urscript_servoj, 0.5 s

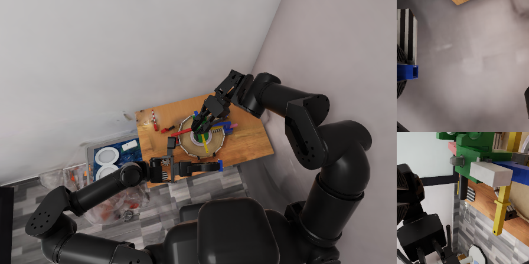R joints 34 -177 -13 -95 56 33 -74, 392 32 237, -43 69 -57, -89 -44 14, 14. L joints -85 71 -104 -134 136 24 -23, 252 -23 184, -10 -100 -1, -28 2 96, 16. Camera 163 52 908, 31 -4 -95, -15 -99 -1
servoj([0.5982, -3.0892, -0.2216, -1.6539, 0.9854, 0.5746, -1.2886]) # right
rq_move(216) # right
servoj([-1.4843, 1.2368, -1.8188, -2.3370, 2.3680, 0.4196, -0.3934]) # left
rq_move(212) # left

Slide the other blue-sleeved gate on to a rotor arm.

rq_move(214) # right
servoj([-1.4246, 1.2749, -1.8681, -2.3366, 2.4185, 0.3579, -0.3753]) # left
rq_move(255) # left
